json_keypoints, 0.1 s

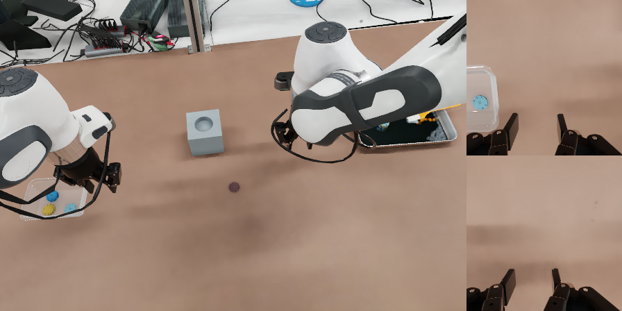R 515 -234 65, -1 0 -100, 0 -100 0, 49. L 439 253 103, 1 -1 -100, -11 -99 0, 50. Camera 57 -42 799, 52 -2 -85, -11 -99 -4
{"right": {"points": [515.9, -233.9, 185.5, 514.9, -199.0, 65.6, 515.0, -268.2, 65.4]}, "left": {"points": [437.5, 253.4, 223.3, 435.2, 217.8, 103.5, 442.9, 287.7, 103.2]}}

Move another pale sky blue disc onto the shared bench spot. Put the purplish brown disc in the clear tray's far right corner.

{"right": {"points": [529.7, -310.2, 190.4, 529.2, -272.2, 71.5, 529.9, -341.5, 69.5]}, "left": {"points": [448.2, 162.7, 213.2, 445.4, 127.6, 93.3, 451.3, 197.3, 93.2]}}
